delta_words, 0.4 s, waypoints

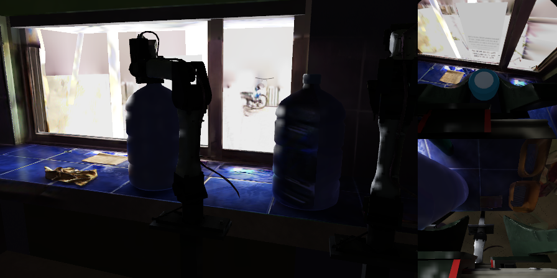R 556 148 1005, 16 87 46, 95 -1 -30, 87. L -211 53 1326, 15 3 99, 99 -2 -15, 56. Camera 475, 0 22 98, 100 0 0

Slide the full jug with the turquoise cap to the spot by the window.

R right 0 tipaway 0 L left 9 away 25 tipaway 3 ccw 2 tipleft 2 close 40
